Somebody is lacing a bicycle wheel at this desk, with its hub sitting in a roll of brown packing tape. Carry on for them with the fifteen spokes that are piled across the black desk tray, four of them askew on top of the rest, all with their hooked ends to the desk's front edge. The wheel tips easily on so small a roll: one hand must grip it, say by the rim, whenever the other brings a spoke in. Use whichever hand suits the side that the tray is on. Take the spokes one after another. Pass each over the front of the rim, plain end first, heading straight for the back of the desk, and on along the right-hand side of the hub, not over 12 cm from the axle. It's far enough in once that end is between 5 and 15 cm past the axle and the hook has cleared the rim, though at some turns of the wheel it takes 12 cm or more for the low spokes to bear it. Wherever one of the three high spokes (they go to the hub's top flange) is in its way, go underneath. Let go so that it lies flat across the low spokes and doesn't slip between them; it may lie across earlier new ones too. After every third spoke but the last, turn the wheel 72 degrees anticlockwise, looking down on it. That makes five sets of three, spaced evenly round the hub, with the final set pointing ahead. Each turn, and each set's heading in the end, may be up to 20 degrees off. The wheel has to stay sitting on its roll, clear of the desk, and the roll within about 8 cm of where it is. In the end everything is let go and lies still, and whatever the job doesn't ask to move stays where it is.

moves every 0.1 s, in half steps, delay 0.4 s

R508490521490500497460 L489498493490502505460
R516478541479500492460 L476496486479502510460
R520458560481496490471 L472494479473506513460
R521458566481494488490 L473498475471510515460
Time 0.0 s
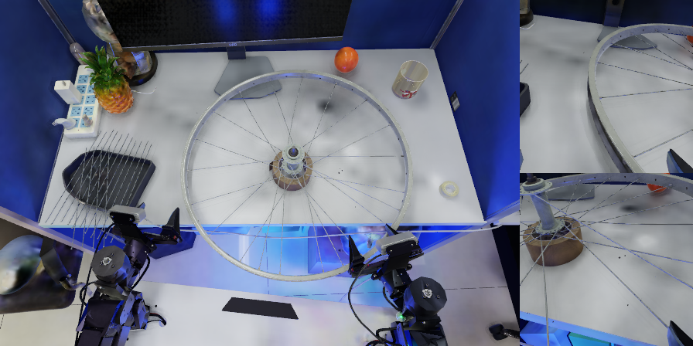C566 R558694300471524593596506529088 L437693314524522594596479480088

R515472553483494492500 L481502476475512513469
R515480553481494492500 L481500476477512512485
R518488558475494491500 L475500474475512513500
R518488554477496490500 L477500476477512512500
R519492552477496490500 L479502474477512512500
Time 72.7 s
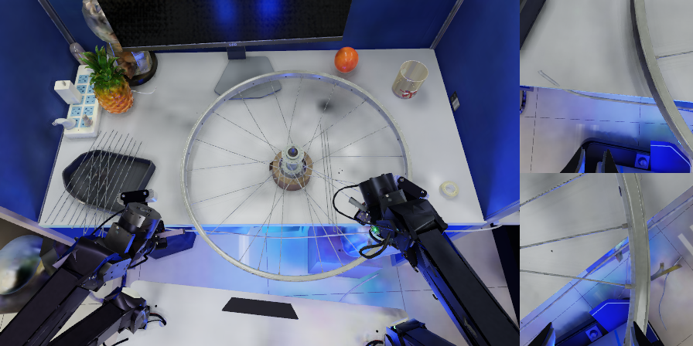C566 R565693304522593531578502438043 L435694300500587549599493511011

R505506451501524490500 L433514491500506504500
R511504469501520490500 L459508496502510504500
R515502488501512490500 L462512498502512504500
R516500500503506490500 L447518495504508504500
R516500502501502488500 L443520494504508504500
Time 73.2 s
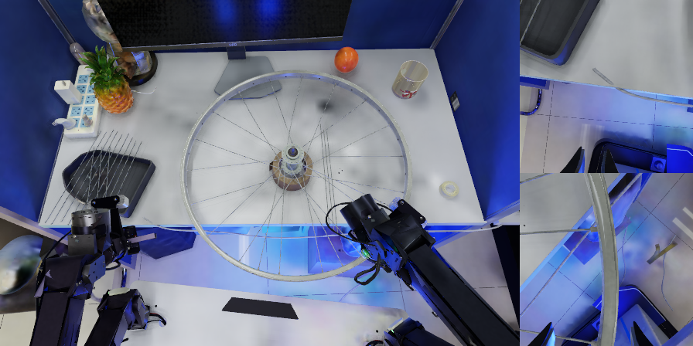C566 R562694292527593525567501426043 L419697297496587549599496515011

R518500502501500488500 L458512498504510504500
R518500502501500488500 L470512499504510504500
R512500503501500492500 L476514496504508504500
R506500501 L479514496504506502500
R504500502 L484510500504506502500
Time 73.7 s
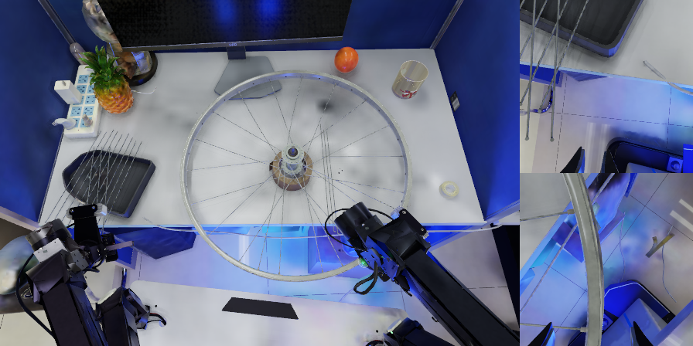C566 R561694289529593523562500421043 L406702294495588548599498515011

L488506501506506501500
L490504501506504501500
L490504503504504502500
L490506503
L490506503
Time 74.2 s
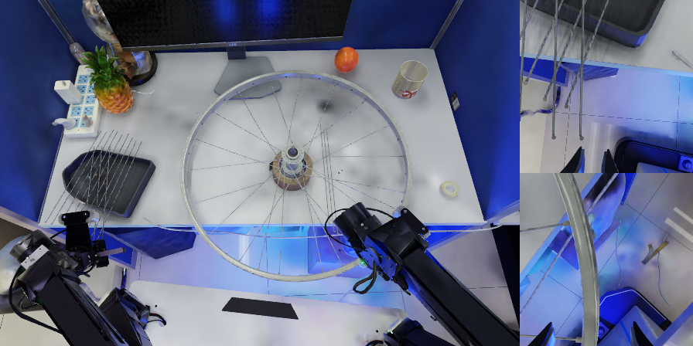C566 R563694289533591524562499421043 L400706292494587548599499513011

L492502503
L497498506506504499500
L501496508506504499500
L501496508
L501496506
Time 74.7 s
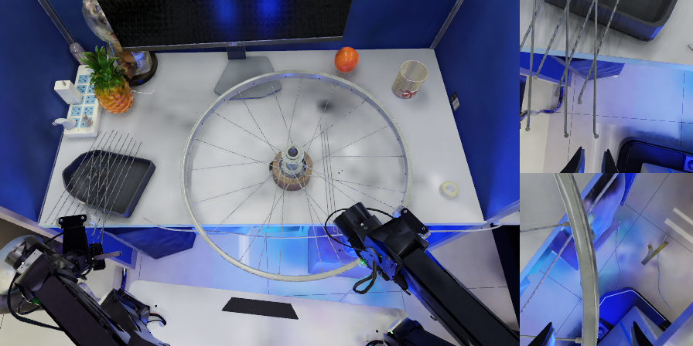C566 R563694289533591524562498421043 L397708291494587548599500513011

L501496506
L502498504
hold
hold
hold
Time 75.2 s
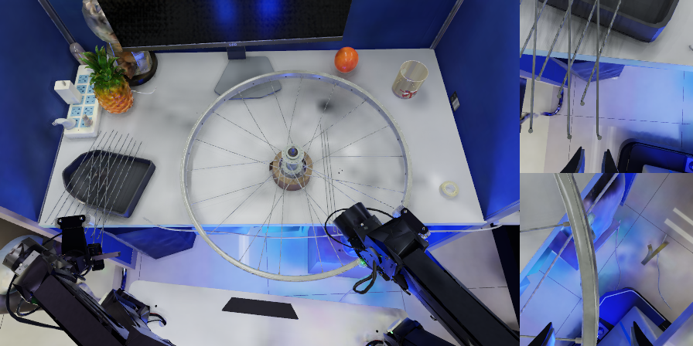C566 R563694289533591524562498421043 L397708291494587550599500512011

hold
R498518500 L499512508
R498532502 L499520512
R496532504 L495522513
R495516507 L495512507
R496514504 L494510505
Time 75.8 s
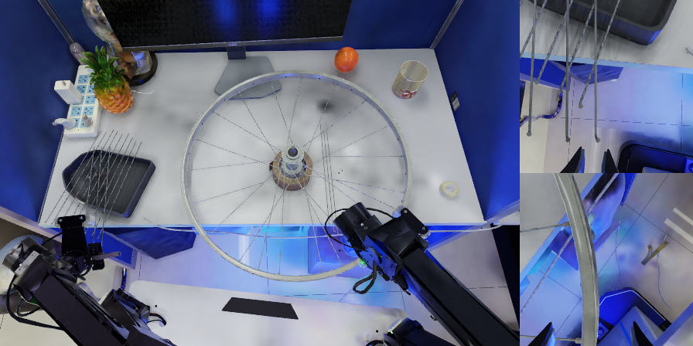C566 R563695289533591523562498421043 L397708292495586551600500510011

R496516504 L494512505
R496518504 L494514505
R496516504 L494512505
R496514504 L496512502
R496514504 L494510503
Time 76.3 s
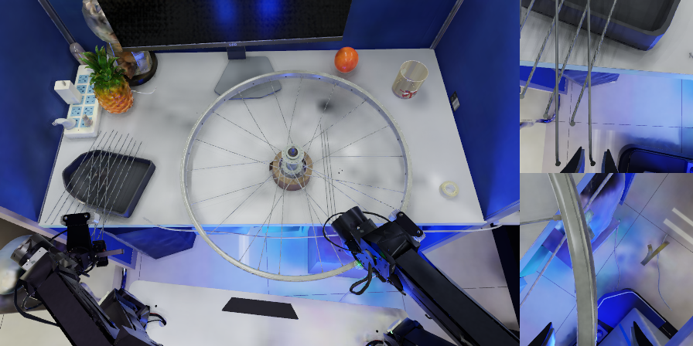C566 R563701289534591523562497421043 L397712294496586551600499509011

R496514504 L496510502
R498508504 L496506500
L496504498
L496502498
L498502498
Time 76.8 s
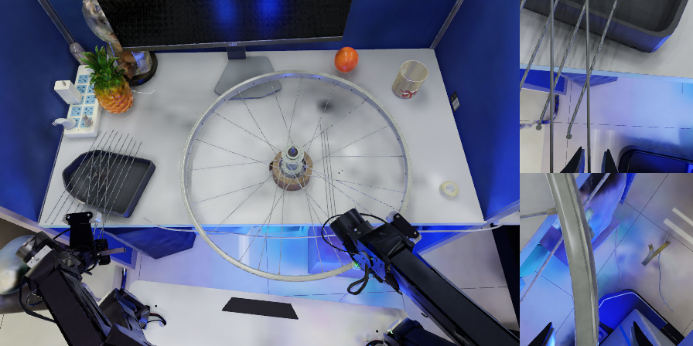C566 R563704290534591523562497421043 L397714296496586551600499509011

L498502496
L496502496
hold
hold
hold
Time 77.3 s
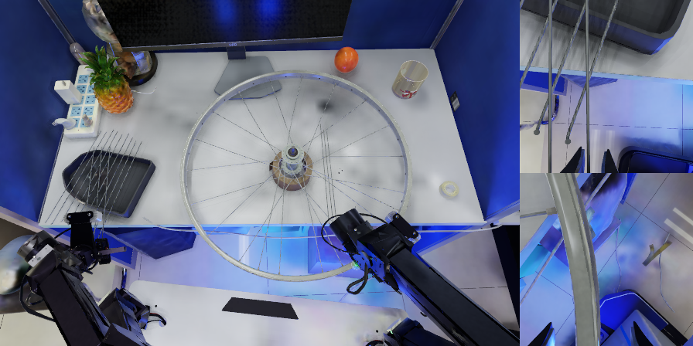C566 R563705290533591524562498421043 L397715296496586551600499510011

hold
R498500498500500500460 L500500500500498500489
R500500498500500500460 L500500500500498500489
R500500500500500500471
R500500498500500500488
